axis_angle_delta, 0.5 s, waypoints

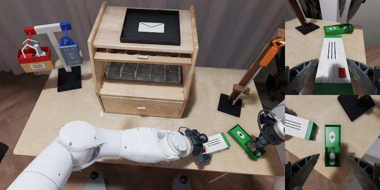R 377 -510 70, 12 9 -99, 58 -82 0, 76. L 362 -304 26, 25 -72 -64, -94 -33 0, 82. Camera 83 -40 821, 56 3 -83, 5 -100 0

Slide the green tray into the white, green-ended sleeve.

right position: 0.0 0.0 0.0; rotation: 0.30 -0.54 -0.79 0.1; gripper: 7.6
left position: -0.2 -0.1 -0.4; rotation: 0.72 -0.47 0.51 0.1; gripper: 5.6
